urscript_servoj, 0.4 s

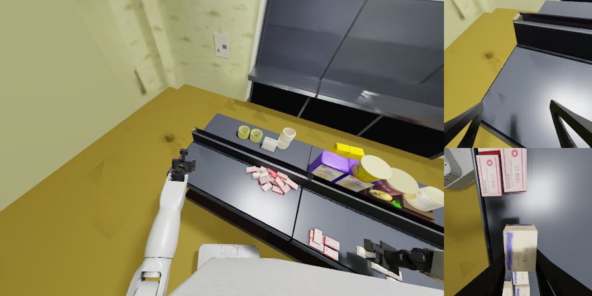R joints -16 -89 90 84 -30 6 16, 145 -648 102, 7 15 -99, 88 -47 0, 36. L joints -4 8 0 -88 0 32 0, 605 295 177, 79 7 -61, -2 -99 -14, 89. Torso joints -76. Base. Camera 158 60 955, 58 1 -82, 2 -100 0
servoj([-0.2715, -1.5537, 1.5652, 1.4656, -0.5161, 0.1057, 0.2857]) # right
rq_move(153) # right
servoj([-0.0766, 0.1420, 0.0012, -1.5391, -0.0042, 0.5567, 0.0069]) # left
rq_move(3) # left
set_torso([-0.076])
set_base([0.000, 0.000, 0.0000])

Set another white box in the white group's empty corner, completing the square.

servoj([-0.2252, -1.5574, 1.6112, 1.3704, -0.4975, 0.2538, 0.2518]) # right
rq_move(159) # right
set_base([0.000, 0.000, 0.0006])
